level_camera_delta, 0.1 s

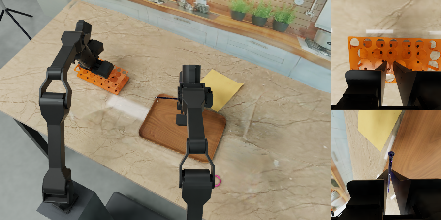R 69 932 610, -6 84 53, -8 53 -85, 4. L -284 986 785, 11 97 23, 88 1 -47, 10. Camera 1036, 0 86 52, 100 0 0

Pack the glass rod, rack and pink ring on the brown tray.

R531525485480518521496 L500500500500500500490
